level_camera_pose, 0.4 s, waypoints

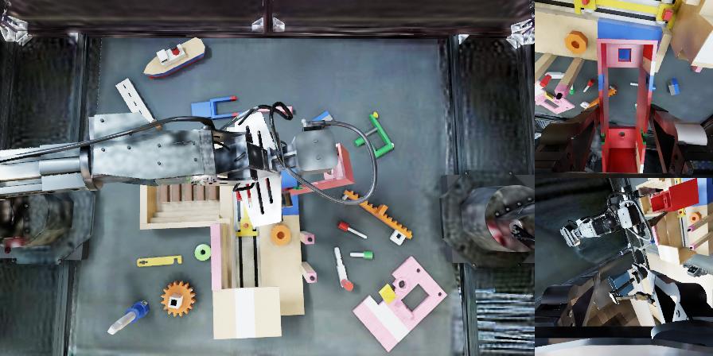R 239 232 50, -87 47 -15, 49 81 -31, 59. L 24 512 64, 44 90 1, -17 7 98, 54. Camera 699, 0 99 12, 100 0 0
R560558263413547485549581469059 L506628266544590501483507598054

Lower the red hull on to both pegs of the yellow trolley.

R559557264413546484549581468059 L504627261539592499513496599013
